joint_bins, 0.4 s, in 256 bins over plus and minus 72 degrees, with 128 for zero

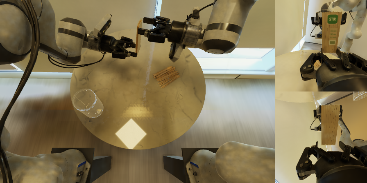R joints -28 4 36 -139 108 107 -132, 513 -4 335, 25 97 0, -94 25 25, 88. L joints -8 31 5 -116 -82 83 -47, 486 10 219, -25 -97 -1, -94 24 24, 60. Camera 68 7 718, 40 0 -92, 1 -100 0

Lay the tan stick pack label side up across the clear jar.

122 121 117 121 116 115 130 255 124 121 133 132 144 133 125 135
